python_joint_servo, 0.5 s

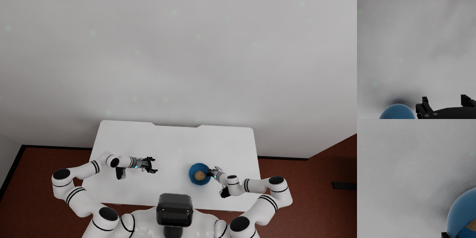R joints 41 73 6 98 15 -31 86, 338 -202 79, 42 22 -88, -35 93 6, 5. L joints -36 -64 -32 -94 79 -31 -133, 327 151 171, 19 -53 -83, 94 34 0, 62. Camera 9 -13 1320, 49 3 -87, 6 -100 0
right.servo_j([0.721, 1.269, 0.110, 1.714, 0.260, -0.547, 1.499])
right.gripper.move(0.005)
left.servo_j([-0.636, -1.119, -0.566, -1.637, 1.373, -0.533, -2.324])
left.gripper.move(0.062)

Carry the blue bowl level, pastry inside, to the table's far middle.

right.servo_j([0.975, 1.277, 0.121, 1.726, 0.531, -0.635, 1.513])
right.gripper.move(0.000)
